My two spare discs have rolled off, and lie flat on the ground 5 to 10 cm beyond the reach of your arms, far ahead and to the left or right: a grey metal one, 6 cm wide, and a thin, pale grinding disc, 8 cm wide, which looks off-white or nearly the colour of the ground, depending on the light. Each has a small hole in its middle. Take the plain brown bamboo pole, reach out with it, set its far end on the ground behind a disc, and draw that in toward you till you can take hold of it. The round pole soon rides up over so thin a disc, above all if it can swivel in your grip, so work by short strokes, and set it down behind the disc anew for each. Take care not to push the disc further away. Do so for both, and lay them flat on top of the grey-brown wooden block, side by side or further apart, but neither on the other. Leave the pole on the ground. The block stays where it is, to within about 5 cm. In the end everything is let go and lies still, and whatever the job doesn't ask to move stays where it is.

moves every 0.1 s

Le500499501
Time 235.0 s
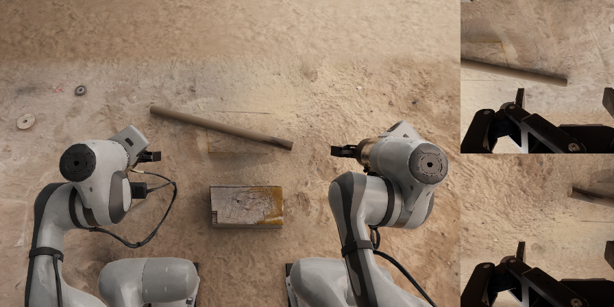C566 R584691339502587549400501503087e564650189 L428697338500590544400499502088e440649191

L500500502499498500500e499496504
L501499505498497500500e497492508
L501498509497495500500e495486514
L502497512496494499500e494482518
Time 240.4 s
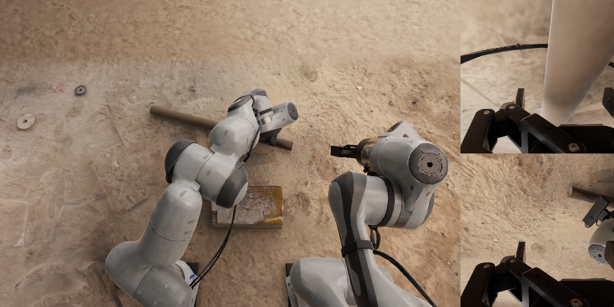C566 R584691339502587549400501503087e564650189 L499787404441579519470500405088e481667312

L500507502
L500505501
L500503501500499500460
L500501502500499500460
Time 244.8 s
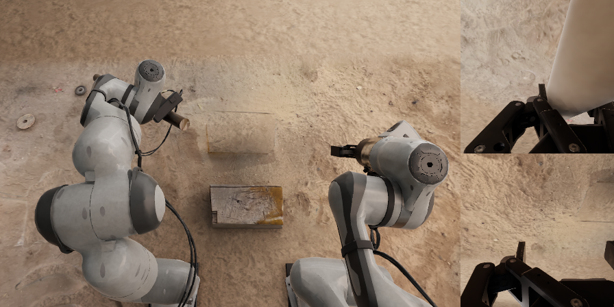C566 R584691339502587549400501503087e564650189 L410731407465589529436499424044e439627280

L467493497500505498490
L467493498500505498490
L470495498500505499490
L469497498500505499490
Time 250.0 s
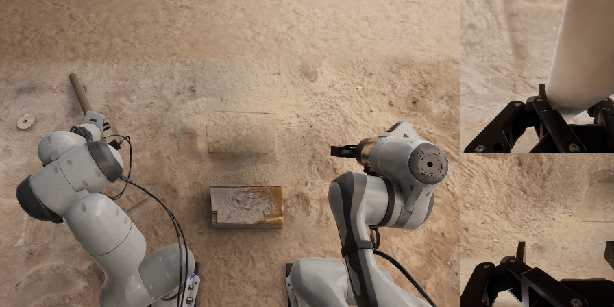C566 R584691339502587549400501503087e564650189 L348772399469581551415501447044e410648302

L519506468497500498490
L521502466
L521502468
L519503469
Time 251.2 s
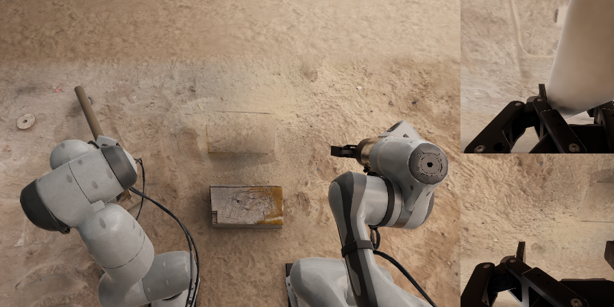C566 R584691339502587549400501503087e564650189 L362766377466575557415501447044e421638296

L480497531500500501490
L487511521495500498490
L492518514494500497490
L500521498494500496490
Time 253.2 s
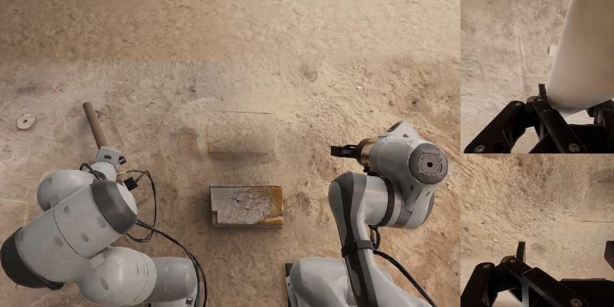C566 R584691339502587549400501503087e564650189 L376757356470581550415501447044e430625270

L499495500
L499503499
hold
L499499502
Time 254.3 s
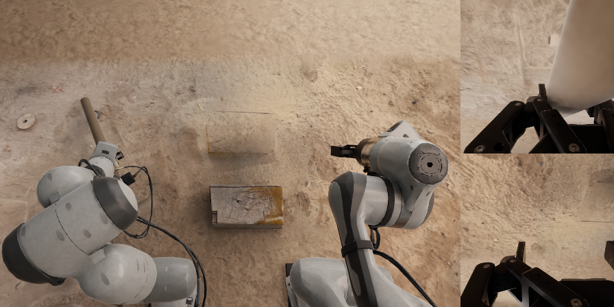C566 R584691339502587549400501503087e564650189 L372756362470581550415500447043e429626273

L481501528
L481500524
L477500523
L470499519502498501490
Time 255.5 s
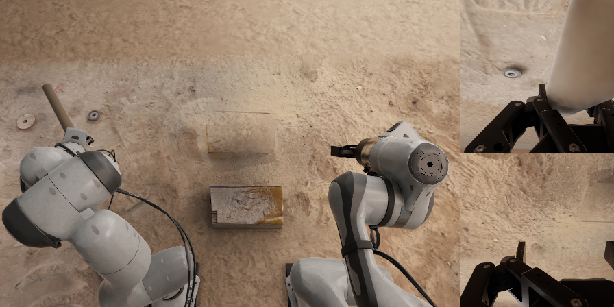C566 R584691339502587549400501503087e564650189 L338755375460575553421501439043e415636289

L469499493500495501490
L472501492500496500490
L471501490500496499490
L467499488501496499490
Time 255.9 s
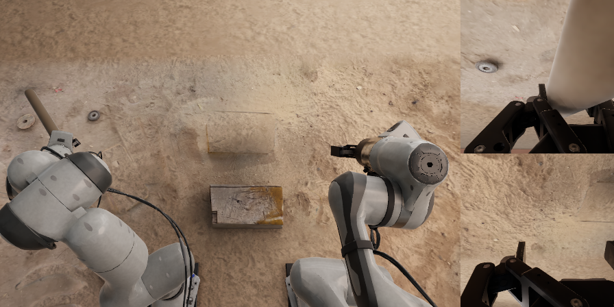C566 R584691339502587549400501503087e564650189 L326755371456575550425501434043e410638289

L469500490500496500490
L472501493500496500490
L470501493500496500490
L470500492501497500490
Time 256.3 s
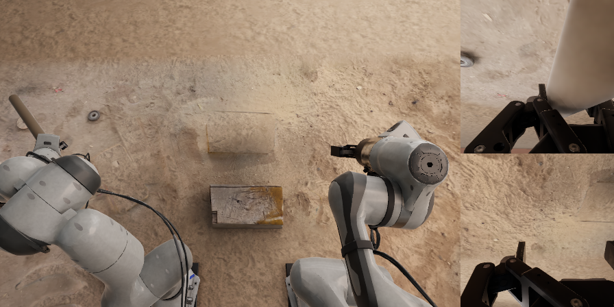C566 R584691339502587549400501503087e564650189 L314755368453574548429500430043e404641287

L470499491501497500490
L483500495
L489500499500498500490
L488499499
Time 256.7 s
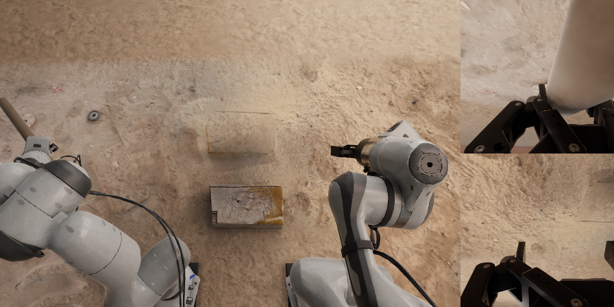C566 R584691339502587549400501503087e564650189 L306755366452574547430501428043e399643285

L483500496500497500490
L485500496
L491500498
L493500500
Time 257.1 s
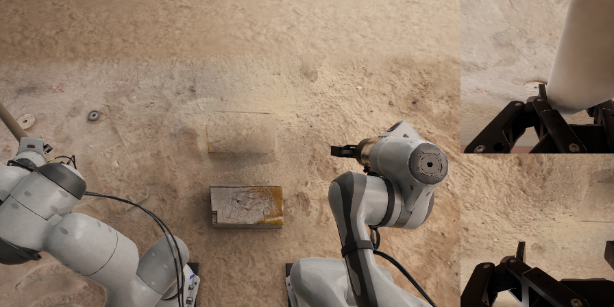C566 R584691339502587549400501503087e564650189 L301755365451574546432500427043e396644284

L492500498500499500490
L491500497
L493499498500498500490
L494500498
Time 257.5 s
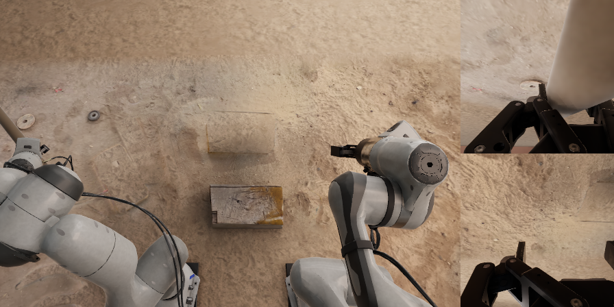C566 R584691339502587549400501503087e564650189 L299755364450574546433500426043e395645283

L497500499
hold
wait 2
L506508508
L514517517499500498490
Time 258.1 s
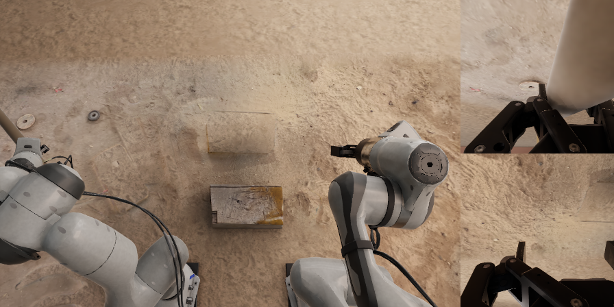C566 R584691339502587549400501503087e564650189 L300757365450574545433500426043e395646285

L519524523
L517523521499500498490
L506523509497499497490
L504528503495499495490
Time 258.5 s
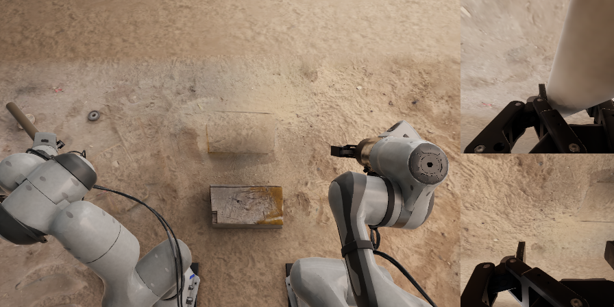C566 R584691339502587549400501503087e564650189 L306767373454578543433501426044e396650293

L504524493495499495490
L509518487497500497490
L521512479497500498490
L528505475
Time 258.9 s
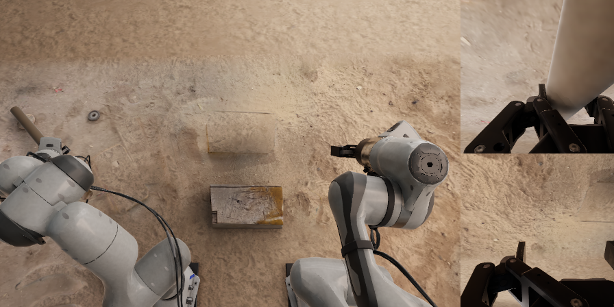C566 R584691339502587549400501503087e564650189 L311774368457581540433501426044e396650293

L529500473
L527500474
L526502474
L526501473
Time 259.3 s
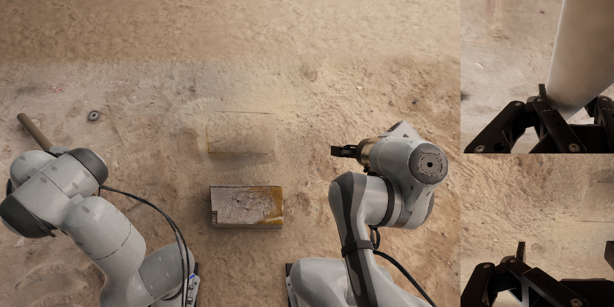C566 R584691339502587549400501503087e564650189 L322773358457581540433501426044e405646296

L527500473
L526500474
L518491481503499503490
L511482487507499507490e516494503
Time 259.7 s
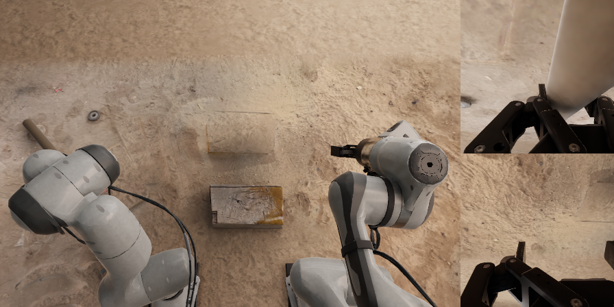C566 R584691339502587549400501503087e564650189 L330771351454578542433502426044e412642296

L496479501505500507490
L487486508501500503490
L477489520
L475492521499500499490
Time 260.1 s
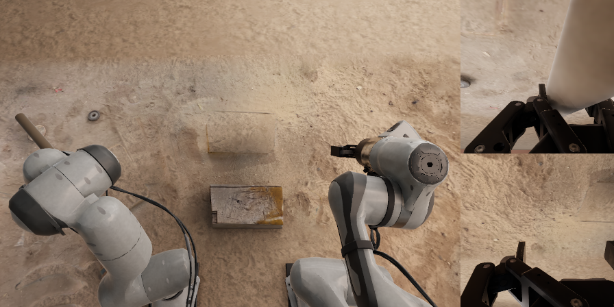C566 R584691339502587549400501503087e564650189 L325765356451575545433500426043e412642296

L487513510496500496490
L495526503494500493490
L507525493495500494490
L513516486496500495490
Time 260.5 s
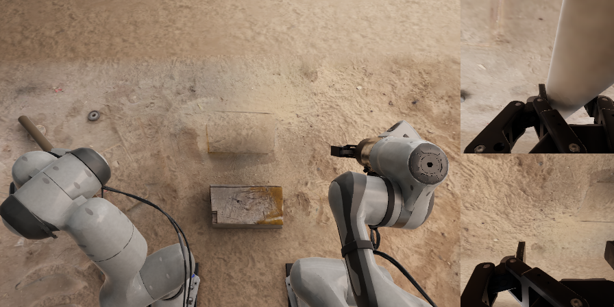C566 R584691339502587549400501503087e564650189 L324772356456581540433501426043e407643294

L523508478497499496490
L528505473497500497490
L528501472497500498490
L528501474497500498490
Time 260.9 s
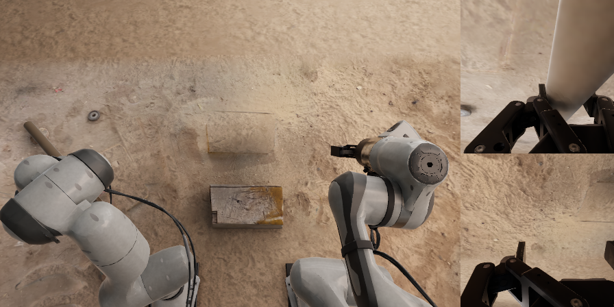C566 R584691339502587549400501503087e564650189 L334773348460583537433501426043e411639291

L527501474497500497490
L527501473497500497490e511486483
L527501472497499497490
L527502473497499498490
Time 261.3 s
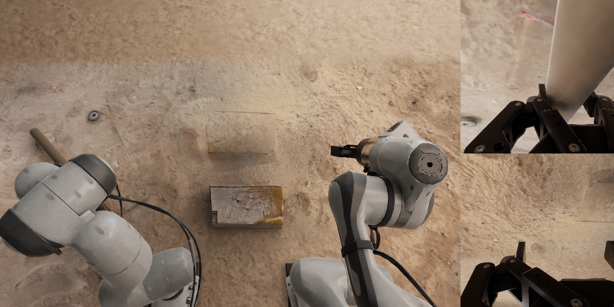C566 R584691339502587549400501503087e564650189 L344773338462586535433501425043e416634285

L522495480
L515487485500500500490
L505475493502500503490
L499469498503500504490
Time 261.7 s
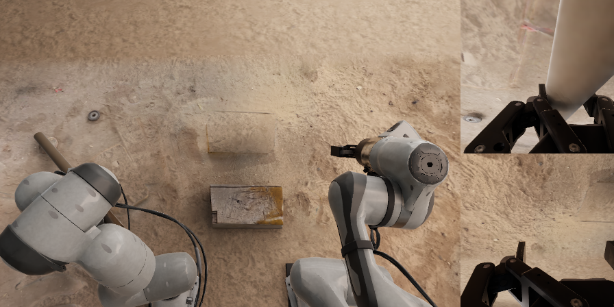C566 R584691339502587549400501503087e564650189 L348766334460584536433501425043e422629277

L498468502504500505490
L498468502504500504490
L499482498502500503490
L502495498
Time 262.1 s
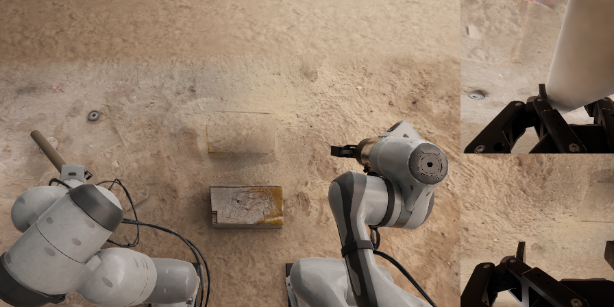C566 R584691339502587549400501503087e564650189 L348755335456580540433501425043e426625266

L500503499
L499500500
hold
hold
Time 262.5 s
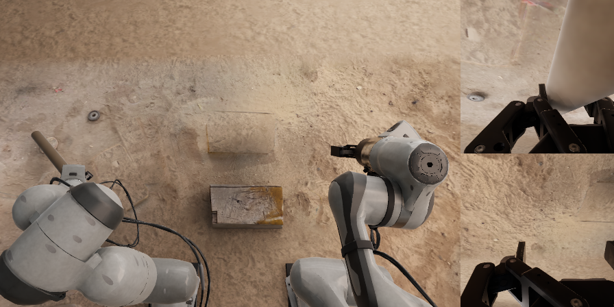C566 R584691339502587549400501503087e564650189 L348756335456581540433501425043e425625267

hold
L487500493500497500490
L473500486500494500490
L464500483500493500490
L467501486500494500490
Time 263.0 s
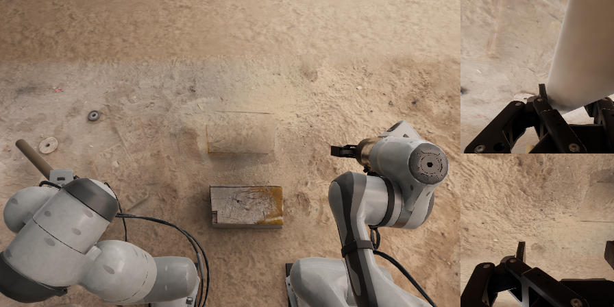C566 R584691339502587549400501503087e564650189 L337755329453580537440501420043e423626269

L471501488500494500490
L470502487500494500490
L469506486500493500490
L470510485499492500490
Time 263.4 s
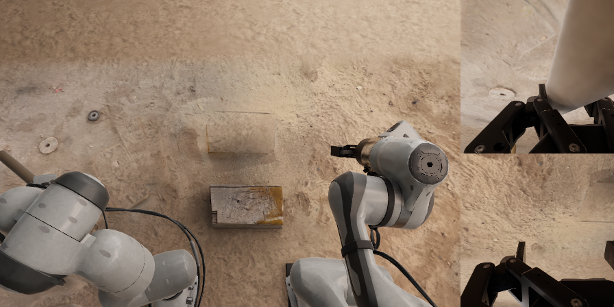C566 R584691339502587549400501503087e564650189 L325757322449580532448501415043e418628273

L482509491499495500490
L494516498499499498490
L499523498499500496490
L498534493497500495490
